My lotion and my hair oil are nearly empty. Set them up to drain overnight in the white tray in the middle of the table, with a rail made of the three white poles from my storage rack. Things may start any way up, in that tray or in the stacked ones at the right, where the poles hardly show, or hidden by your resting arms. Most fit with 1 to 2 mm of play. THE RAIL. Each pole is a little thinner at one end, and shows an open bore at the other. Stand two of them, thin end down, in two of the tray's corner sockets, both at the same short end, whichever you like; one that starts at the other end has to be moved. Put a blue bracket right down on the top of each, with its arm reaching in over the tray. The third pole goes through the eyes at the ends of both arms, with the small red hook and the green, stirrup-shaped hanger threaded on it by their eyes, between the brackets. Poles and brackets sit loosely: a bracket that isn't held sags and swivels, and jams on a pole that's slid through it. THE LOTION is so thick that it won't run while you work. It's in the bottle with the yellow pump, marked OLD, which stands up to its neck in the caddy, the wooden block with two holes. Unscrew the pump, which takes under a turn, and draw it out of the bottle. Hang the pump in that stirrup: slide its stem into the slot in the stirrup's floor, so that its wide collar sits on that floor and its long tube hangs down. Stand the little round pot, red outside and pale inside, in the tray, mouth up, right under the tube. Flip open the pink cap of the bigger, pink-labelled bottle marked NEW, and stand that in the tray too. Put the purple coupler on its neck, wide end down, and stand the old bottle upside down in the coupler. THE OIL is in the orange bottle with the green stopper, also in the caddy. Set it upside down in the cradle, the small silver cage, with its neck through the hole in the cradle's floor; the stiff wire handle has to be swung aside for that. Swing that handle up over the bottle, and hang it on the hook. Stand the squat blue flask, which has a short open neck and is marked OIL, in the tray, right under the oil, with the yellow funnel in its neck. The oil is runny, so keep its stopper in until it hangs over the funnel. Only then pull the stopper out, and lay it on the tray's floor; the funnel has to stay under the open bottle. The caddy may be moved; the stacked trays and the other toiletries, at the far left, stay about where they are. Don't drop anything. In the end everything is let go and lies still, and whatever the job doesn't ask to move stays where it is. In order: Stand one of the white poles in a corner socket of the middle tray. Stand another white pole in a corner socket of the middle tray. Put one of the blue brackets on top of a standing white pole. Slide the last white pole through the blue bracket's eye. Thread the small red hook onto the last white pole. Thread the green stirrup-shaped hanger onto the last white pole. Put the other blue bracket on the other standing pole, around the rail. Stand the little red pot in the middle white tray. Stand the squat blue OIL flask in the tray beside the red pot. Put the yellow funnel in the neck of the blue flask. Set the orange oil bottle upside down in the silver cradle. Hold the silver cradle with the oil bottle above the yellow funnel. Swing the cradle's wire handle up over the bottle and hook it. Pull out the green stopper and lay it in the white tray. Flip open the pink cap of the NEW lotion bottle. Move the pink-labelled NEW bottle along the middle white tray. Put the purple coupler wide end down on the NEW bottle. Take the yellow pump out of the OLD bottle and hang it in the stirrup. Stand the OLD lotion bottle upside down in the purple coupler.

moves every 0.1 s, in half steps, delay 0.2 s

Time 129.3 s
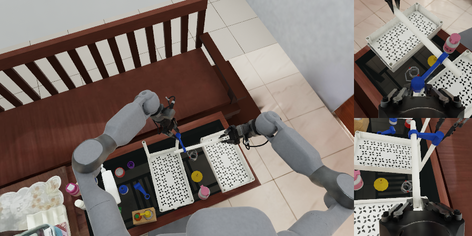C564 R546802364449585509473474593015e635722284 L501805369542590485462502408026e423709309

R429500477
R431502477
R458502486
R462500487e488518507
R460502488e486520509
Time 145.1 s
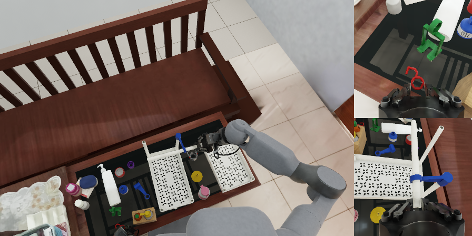C564 R517802355449585509473474593016e626729292 L426867270465588533568499573027e442753165

L484426498503494472490
L471426499503492470490
L474428498503492470490
L471428499503492470490e441434488
L472428497504490468490e425424494
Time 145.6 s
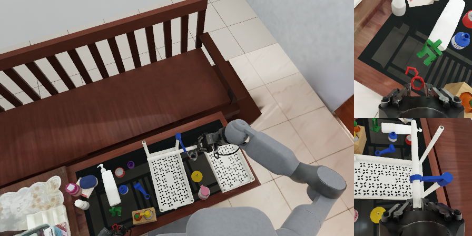C564 R517802355449585509473474593016e626729292 L424852269485593533562483577027e437743160

L472432497503494470490
L476436498501494471490
L480440507503494472490e436430511
L482442514505494472490e423420519
L491452518503496472490
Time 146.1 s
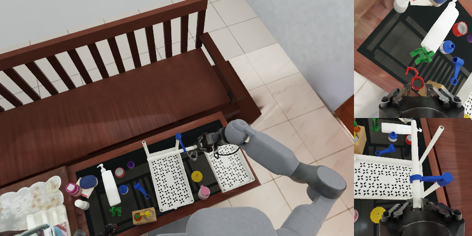C564 R517802355449585509473474593016e626729292 L422834270513592536546462580027e425729158

L501456529507496473490
L510464546510498476490e440458535
L518470554509498480490e427454548
L516484537505502487490
L521486540507502487490
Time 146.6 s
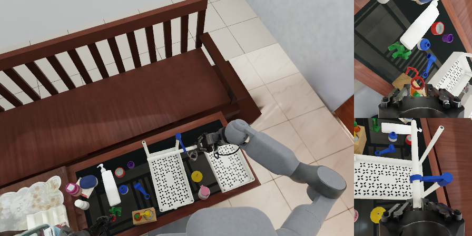C564 R517802355449585509473474593016e626729292 L425821280535583544531445578027e410717165

L529484552510500484490e447482549
L532482561512500484490e438474559
L518498527502502492490
L518496529504502491490
L525486549510500486490
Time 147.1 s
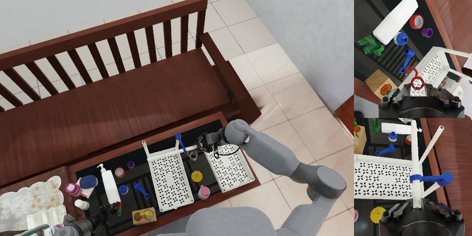C564 R517802355449585509473474593016e626729292 L432816293547573550523436573027e396712177

L532482561510500484490e454492561
L520492536506502491490e461478550
L518496529504502493490
L525492543507500487490
L532482561512502484490
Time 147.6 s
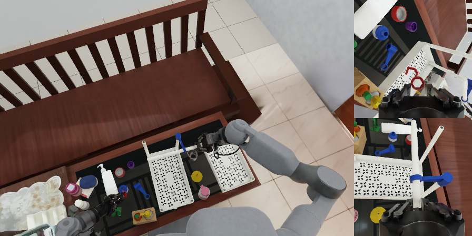C564 R517802355449585509473474593016e626729292 L439812305554563555515428568027e389712187

L518492537506500491490e474494547
L516494535506500491490e473488553
L526490545507502487490
L529486558510502486490
L516492537506500493490
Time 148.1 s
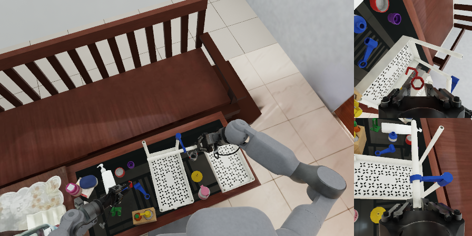C564 R517802355449585509473474593016e626729292 L446807318562551560506421561027e383712200

L517496533506500493490
L527488550510500486490
L528486556510502486490
L518492537506502491490
L515490532506500493490e528584468
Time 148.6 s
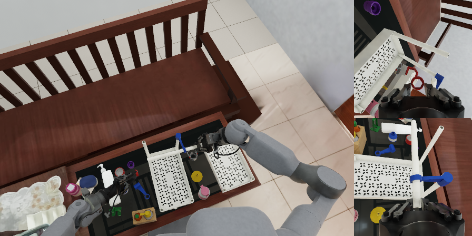C564 R517802355449585509473474593016e626729292 L452803329567540563498417555027e380715211

L515490532506500493490e536592463
L511484538508496492490
L507488531506498493490
L508496518503500495490e528554488
L506498516e530556485
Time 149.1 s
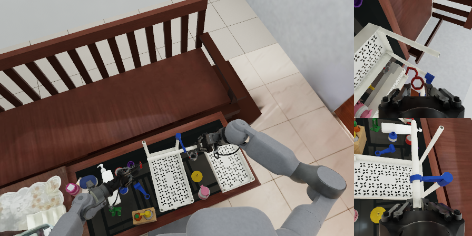C564 R517802355449585509473474593016e626729292 L456800337569532565492414551027e385732208

L504494517503498497490
L504492517505500497490
L505498514503500497490
L505498512503500497490e522536495
L502500507e520530493
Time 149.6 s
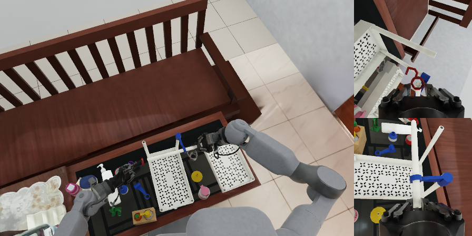C564 R517802355449585509473474593016e626729292 L458799341571528565489413549027e390741207

L499500506
hold
hold
hold
L508504502
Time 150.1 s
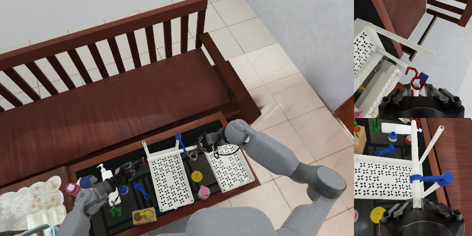C564 R517802355449585509473474593016e626729292 L459799342571526565488413548027e392746206

L520506503500500498490
L528504505
L529502507e528536494
L531496508e531540493
L533492508
R493496494 L538490505
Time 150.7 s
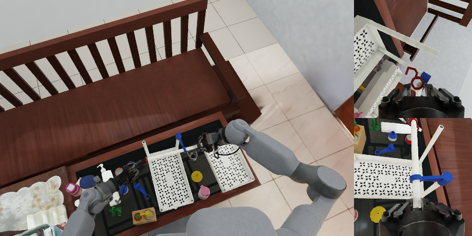C564 R517802356449586509473474593016e626729292 L463801343570527566488413549027e396750206

R490496491 L544488505
R486494490 L561486504e537544501
R480494487499496504490 L577484506503504497490e551556500
R472490481499494506490 L593478508504506493490
R459488474498492508490 L604476505504508493490
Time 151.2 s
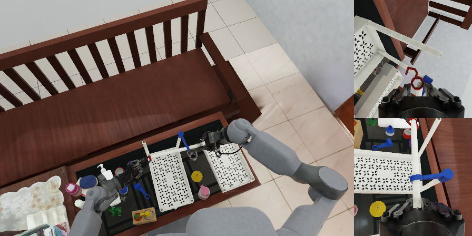C564 R523804359452587512476474594015e627728291 L467803348567529568488414549027e402758207

R452486470498490508490 L619480500502510492490e563558511
R445486464498488510490 L639480497502512492490e581570513
R439486463498486510490 L652476502504512493490
R439484463498486510490 L650476501504512493490
R440484461498486510490 L648476501506512493490e573558520
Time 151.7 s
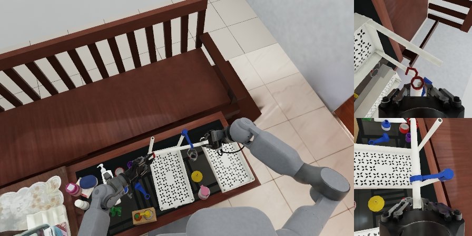C564 R526804361453587513478474594016e628728291 L471803351566529569487414549027e412768207

R438484460498486510490 L645476498504512493490e576558516
R438484460498486510490 L654474500504512493490
R454488470498490508490 L631470505504510493475
R495496495 L532492504502504499487
R486496490 L533492500502504499487e539520501
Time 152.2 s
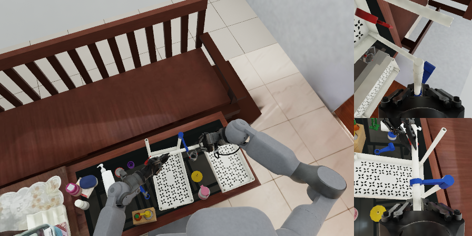C564 R518803356449586510473474593016e626729292 L491801352570527567487413548014e422775209

R484498488 L500500500500500500487
R480494487 L500500500
R480494487 L504500499
R485496486 L507502498
R485496486 L507500498
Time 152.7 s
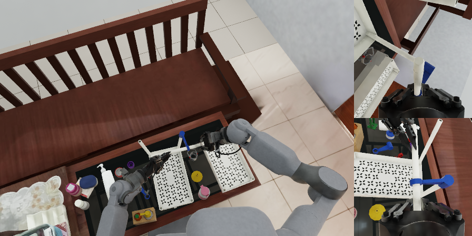C564 R519803357449585510475474593015e627729292 L491801353569527567487413548014e426777210

R485496486 L507500498e489496502
R485496486 L507500498500502500533
R485496486 L509502498500502500533e506504499
R488498491 L507500498500500500527e511506498
R505504503 L498500501500498500509
R507504504
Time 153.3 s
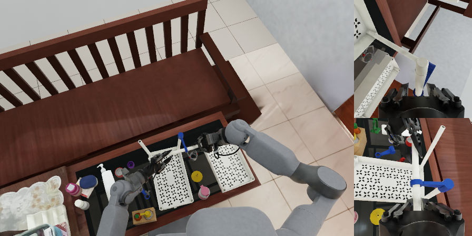C564 R516802355447585508473474593015e626729292 L493801353570527566487413548044e426777210

R503502503
R503502503
hold
L483500494
L465500492
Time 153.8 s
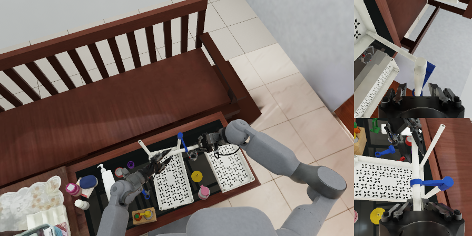C564 R517802355448585509473474593015e626729292 L492801353570527567487413548045e425777210

L448502487
L437504487
L431506485
L430506485
L457506490
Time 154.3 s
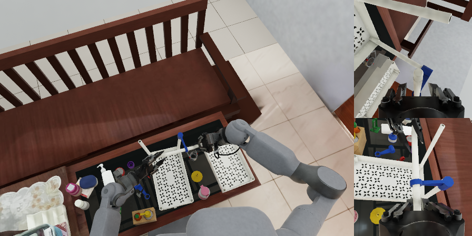C564 R517802356448585509473474593015e626729292 L482801350570526567487413548045e421773207

L461506491e462472497
L462502489e453466497
L458510488
L477506492
L479504495
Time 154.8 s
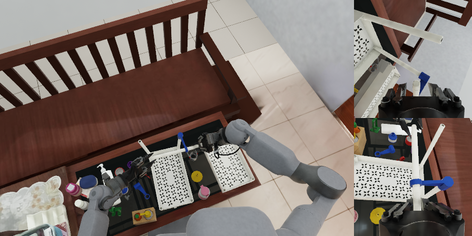C564 R517802356448585509473474593015e626729292 L470801347569526567487413547045e412767205

L479502495e470474503
L476504496e464470504
L483506494
L487506493
L485504494
